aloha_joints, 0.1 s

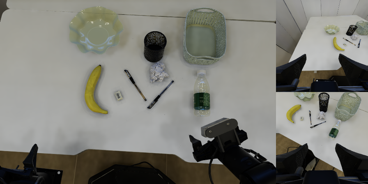R joints 29 53 -39 -1 47 0, 203 -192 205, 50 28 -82, 49 -87 0, 80. L joints -2 -3 -27 6 65 -3, 100 325 225, 85 6 -53, 5 -100 -3, 100. Camera 104 -9 863, 29 3 -96, 12 -99 0
[-0.035, -0.050, -0.479, 0.098, 1.136, -0.053, 1.00, 0.505, 0.919, -0.681, -0.018, 0.828, 0.009, 0.80]

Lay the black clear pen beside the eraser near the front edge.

[-0.035, -0.050, -0.479, 0.098, 1.136, -0.053, 1.00, 0.551, 1.075, -0.751, -0.023, 0.773, 0.019, 0.69]
